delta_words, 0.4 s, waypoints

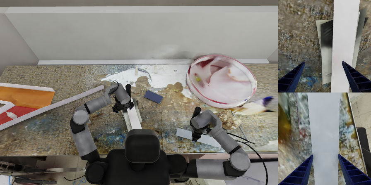R 399 1097 343, 17 98 -4, -29 1 -96, 60. L -111 1053 521, -3 99 12, 96 -1 29, 89. Camera 1160, 0 84 55, 100 0 0

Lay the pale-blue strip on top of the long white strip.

R left 103 up 10 away 32 ccw 26 close 41 L left 104 up 15 near 19 tipaway 0 open 1
